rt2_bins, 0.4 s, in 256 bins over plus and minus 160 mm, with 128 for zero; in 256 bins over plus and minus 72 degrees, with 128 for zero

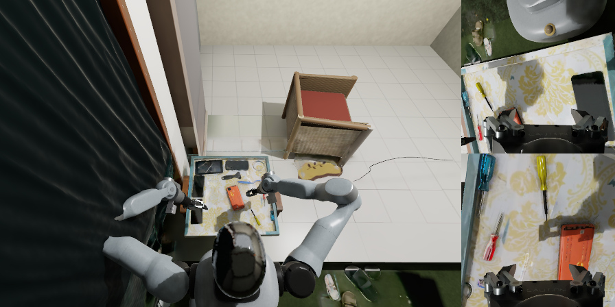R 502 -137 102, 24 23 -94, -29 94 16, 85. L 389 172 150, 0 -50 -87, 18 85 -49, 89. Camera -81 30 1390, 57 -2 -82, -2 -100 1

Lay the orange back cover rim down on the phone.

1 128 128 128 128 128 128 38 128 128 128 128 128 128 28
